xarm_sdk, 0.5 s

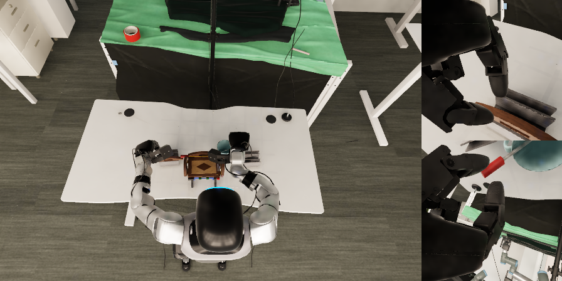R 395 -103 161, 28 -19 -94, 95 17 25, 20, tips 4 69 130, 2 98 125, -44 44 62. L 372 246 98, 2 -29 -96, -100 -9 0, 21, tips 17 -67 129, 16 -92 131, -33 -36 59. Camera -133 37 1129, 50 -3 -87, -1 -100 2
right.set_servo_cartesian([395.0, -102.6, 161.1, 165.0, 13.4, 96.8])
right.set_gripper_position(172)
right.move_thumb(3.7, 69.0, 130.0)
right.move_index(2.0, 97.6, 125.2)
right.move_middle(-43.6, 44.5, 62.1)
left.set_servo_cartesian([372.4, 246.0, 97.8, 179.9, -16.7, -85.0])
left.set_gripper_position(178)
left.move_thumb(16.9, -66.5, 129.2)
left.move_index(16.4, -91.6, 131.4)
left.move_middle(-32.8, -36.5, 59.0)

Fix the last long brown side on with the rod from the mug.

right.set_servo_cartesian([400.4, -116.8, 167.9, 162.9, 13.7, 93.6])
right.set_gripper_position(225)
right.move_index(2.2, 96.8, 125.0)
left.set_servo_cartesian([374.0, 251.2, 99.8, 180.0, -15.9, -84.1])
left.set_gripper_position(244)
left.move_thumb(17.0, -67.3, 129.0)
left.move_index(16.5, -90.9, 131.2)
